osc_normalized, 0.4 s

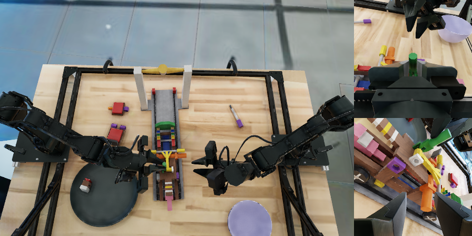R -92 -83 136, 17 87 -47, 71 23 67, 28. L -95 33 152, 0 -90 -44, -99 -7 14, 12. Camera -307 -1 1037, 40 -1 -92, 1 -100 2

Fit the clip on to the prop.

[0.000, 0.000, 0.000, 0.000, 0.000, 0.000, 0.28, 0.001, -0.017, -0.004, 0.000, 0.000, 0.000, 1.00]
